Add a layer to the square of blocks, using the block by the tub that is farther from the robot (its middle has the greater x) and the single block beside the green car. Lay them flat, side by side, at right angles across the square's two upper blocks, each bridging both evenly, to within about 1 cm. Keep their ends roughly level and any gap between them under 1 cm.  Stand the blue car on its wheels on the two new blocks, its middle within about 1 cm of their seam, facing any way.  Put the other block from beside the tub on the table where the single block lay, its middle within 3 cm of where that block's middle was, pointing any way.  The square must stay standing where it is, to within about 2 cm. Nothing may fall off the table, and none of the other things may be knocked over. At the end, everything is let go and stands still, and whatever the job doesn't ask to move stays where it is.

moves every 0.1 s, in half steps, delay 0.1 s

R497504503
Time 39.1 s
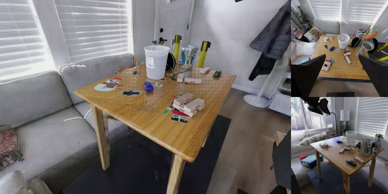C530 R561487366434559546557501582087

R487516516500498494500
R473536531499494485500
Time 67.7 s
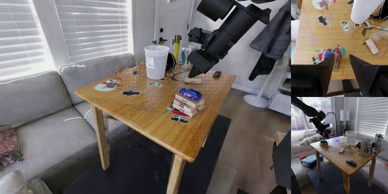C530 R539540357463587531561498579037

R523532573497474493500
R527532573496472495500
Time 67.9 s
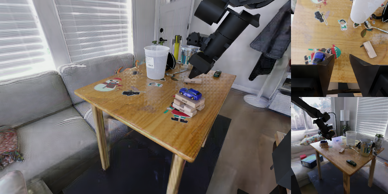C530 R541544364463589527554497584037

R530528574497472499500
R534528575498472501500
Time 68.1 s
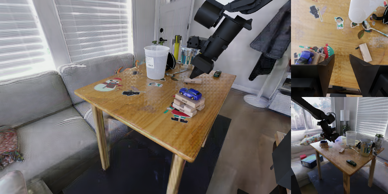C530 R544547371462590522546497589037

R537526571499474503500
R540524566500476504500
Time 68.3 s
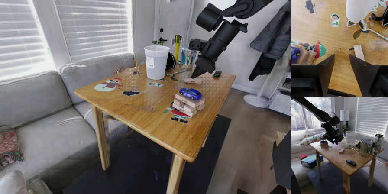C530 R549551381460590517535498594037

R537520559502478506500
R534516551505480507500
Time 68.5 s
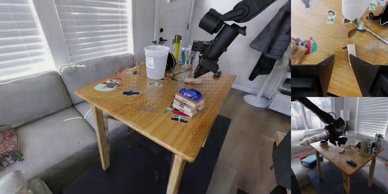C530 R552552385457589514530499595037

R530512540503484507500
R521508528502488506500
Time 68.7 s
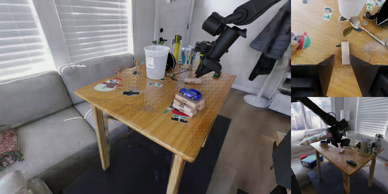C530 R557554391454588512522498597037

R513506517501492502500
R504502505
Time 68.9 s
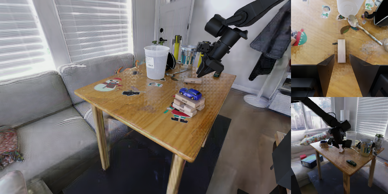C530 R558555393453587511520498598037

hold
hold
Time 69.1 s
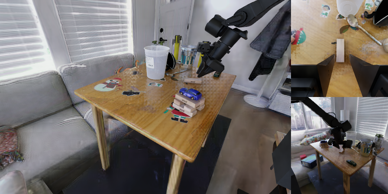C530 R558555393453587511519498598037

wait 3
R493508498
R484518497
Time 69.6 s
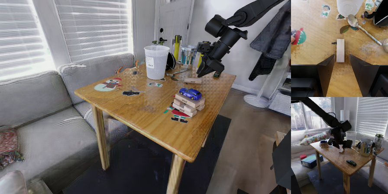C530 R558555393452587511519498598037

R484518497501502502500
R487520500
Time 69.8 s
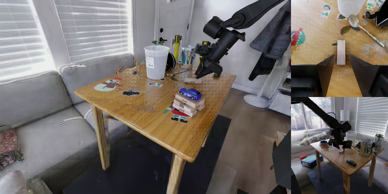C530 R556557393452587511519498598037

R488526502
R488522502
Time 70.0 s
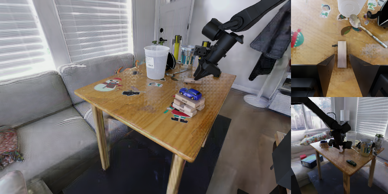C530 R555560393452587512520498598037

R492514501
R496508501
